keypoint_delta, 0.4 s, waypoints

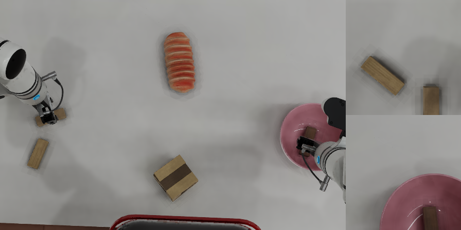R 297 980 187, 8 94 33, 95 3 -32, 36. L -270 1004 272, 0 100 0, -33 0 94, 36. Camera 1061, 0 97 25, 100 0 0

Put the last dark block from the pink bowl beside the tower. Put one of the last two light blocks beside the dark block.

R505550517504500498495500500 L490541495501499494499499503
